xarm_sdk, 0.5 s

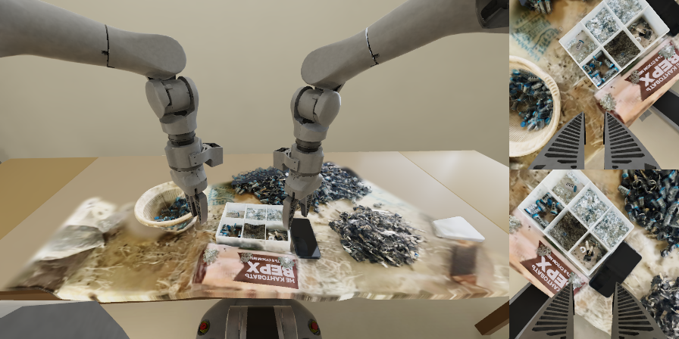R 203 -101 142, -1 0 -100, 64 -77 0, 69. L 195 183 161, 0 0 -100, -71 -70 0, 32. Base. Camera -230 25 598, 84 0 -55, 0 -100 0
right.set_servo_cartesian([202.6, -101.0, 142.0, -179.9, 0.3, 39.7])
right.set_gripper_position(488)
left.set_servo_cartesian([195.4, 183.3, 161.1, 179.8, 0.0, -45.3])
left.set_gripper_position(229)
base.move(0.0, 0.0, 0.0)

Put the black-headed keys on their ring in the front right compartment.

finish()
